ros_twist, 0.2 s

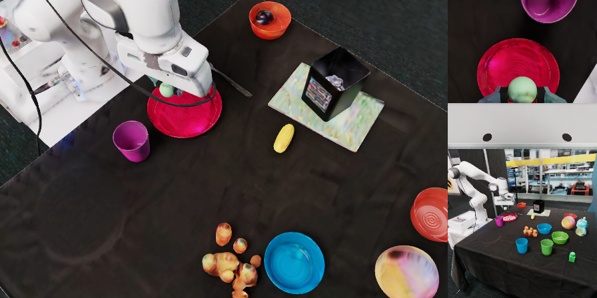R 336 7 139, -1 1 -100, -96 -27 1, 35. Camera 749 -270 775, -31 34 -89, 74 67 0

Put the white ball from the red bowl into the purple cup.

twist: {linear: {x: 0.004, y: -0.140, z: 0.012}, angular: {x: 0.00, y: 0.00, z: 0.00}}
gripper: {position: 0.030}
